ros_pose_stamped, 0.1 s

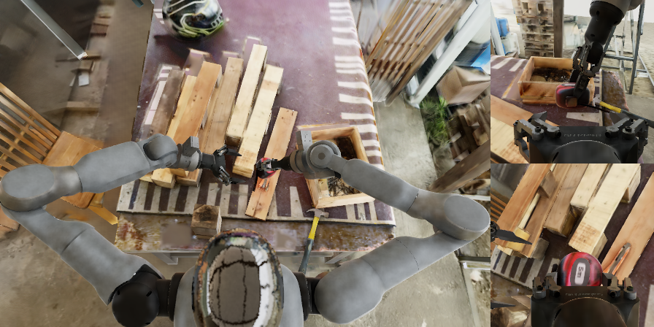R 440 -94 240, 27 47 -84, 23 -88 -42, 68. L 420 -13 276, 6 -85 -52, -99 -12 7, 101. Camera -37 -5 1282, 43 -1 -90, 0 -100 1
right_pose: {position: {x: 0.4395, y: -0.0943, z: 0.2400}, orientation: {x: -0.956, y: -0.082, z: -0.163, w: 0.231}}
right_gripper: {position: 0.0680}
left_pose: {position: {x: 0.4204, y: -0.0131, z: 0.2759}, orientation: {x: 0.664, y: -0.565, z: 0.343, w: 0.348}}
left_gripper: {position: 0.1011}

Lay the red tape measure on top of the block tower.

right_pose: {position: {x: 0.4350, y: -0.0888, z: 0.2377}, orientation: {x: -0.954, y: -0.085, z: -0.158, w: 0.238}}
right_gripper: {position: 0.0511}
left_pose: {position: {x: 0.4244, y: -0.0163, z: 0.2767}, orientation: {x: 0.663, y: -0.561, z: 0.348, w: 0.353}}
left_gripper: {position: 0.1018}
